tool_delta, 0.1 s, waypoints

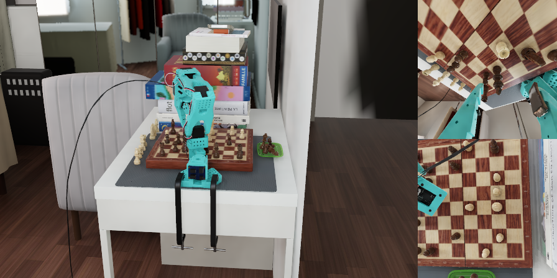R -57 398 1183, -3 99 10, 70 9 -71, 44. Camera 492, 0 34 94, 100 1 0

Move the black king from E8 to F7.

R502494490511507468501
